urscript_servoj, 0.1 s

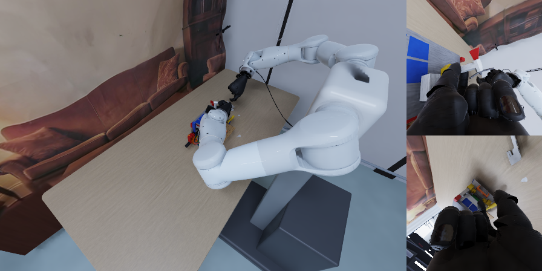R joints -20 -33 -3 -67 -109 -30 -66, 477 -263 143, 1 3 -100, -12 -99 -3, 34, tips 5 -128 191, 5 -169 194, -6 -136 119, 4 -135 105, 26 -135 103. L joints 31 -60 1 -85 136 3 20, 492 -88 163, 76 -22 -62, -28 -96 -1, 11, tips 23 141 186, 22 164 183, -2 143 106, 14 142 90, 40 133 86. Camera 75 610 843, 39 -54 -75, -81 -59 0
servoj([-0.3472, -0.5713, -0.0482, -1.1677, -1.9029, -0.5314, -1.1573]) # right
rq_move(158) # right
set_thumb([0.005, -0.128, 0.191]) # right
set_index([0.005, -0.169, 0.194]) # right
set_middle([-0.006, -0.136, 0.119]) # right
set_ring([0.004, -0.135, 0.105]) # right
set_little([0.026, -0.135, 0.103]) # right
servoj([0.5336, -1.0394, 0.0181, -1.4773, 2.3720, 0.0460, 0.3444]) # left
rq_move(226) # left
set_thumb([0.023, 0.141, 0.186]) # left
set_index([0.022, 0.164, 0.183]) # left
set_middle([-0.002, 0.143, 0.106]) # left
set_ring([0.014, 0.142, 0.090]) # left
set_little([0.040, 0.133, 0.086]) # left

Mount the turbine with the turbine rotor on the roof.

servoj([-0.3879, -0.6090, -0.0515, -1.0506, -1.8611, -0.5384, -1.1614]) # right
rq_move(152) # right
set_thumb([0.005, -0.128, 0.190]) # right
set_index([0.005, -0.169, 0.193]) # right
servoj([0.5634, -1.0356, 0.0085, -1.5495, 2.3633, -0.0366, 0.2000]) # left
rq_move(255) # left
set_thumb([0.022, 0.142, 0.186]) # left
set_little([0.039, 0.133, 0.086]) # left
